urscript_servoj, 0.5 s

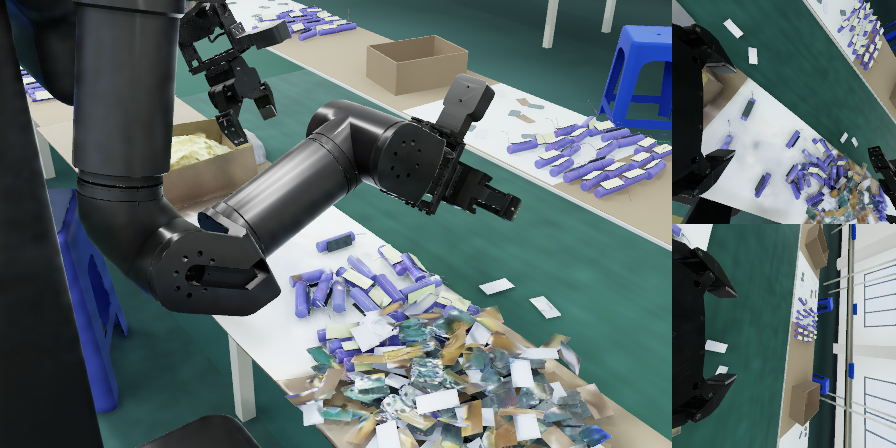R joints 15 -9 1 -124 -6 53 6, 465 -220 135, 80 14 -58, 17 -99 -1, 107. L joints 2 45 -24 -140 18 84 -25, 318 161 129, 26 -36 -90, -81 -59 0, 107. Camera -246 -875 655, 49 71 -51, 82 -57 0
servoj([0.2705, -0.1532, 0.0214, -2.1628, -0.0981, 0.9262, 0.1001]) # right
rq_move(0) # right
servoj([0.0377, 0.7770, -0.4275, -2.4485, 0.3084, 1.4621, -0.4386]) # left
rq_move(0) # left

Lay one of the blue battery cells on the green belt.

servoj([-0.1106, 0.8783, -0.6323, -2.4961, 0.3727, 1.5151, -0.4293]) # left
